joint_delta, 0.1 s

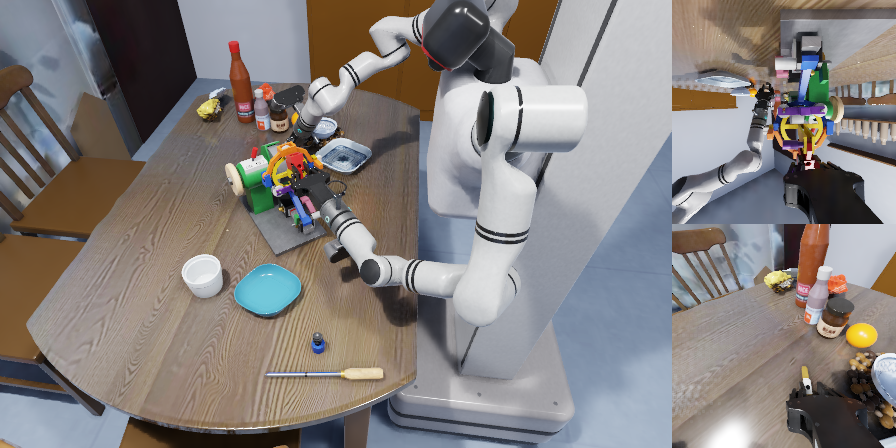R joints 44 96 -135 -59 -157 -63 -89, 473 -344 26, 44 -36 -82, -64 -77 0, 28. L joints 3 -116 125 75 -157 -39 -34, 355 -20 211, 63 -77 8, 77 64 1, 22. Camera 158 725 807, 11 -70 -71, -99 -15 -1

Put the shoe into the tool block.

R506511500531500520493500 L500500500500500500500478
